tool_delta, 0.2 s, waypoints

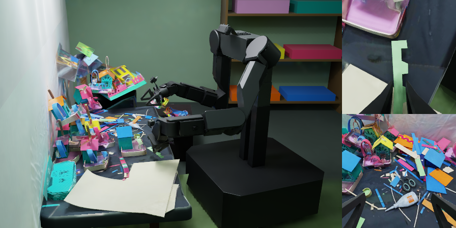R -139 653 1987, -87 37 -31, -34 0 94, 99. L -66 757 1590, -23 90 37, 84 -1 54, 19. Camera 810, 0 34 94, 100 0 0

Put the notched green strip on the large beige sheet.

R502499500 L484500481516502473481
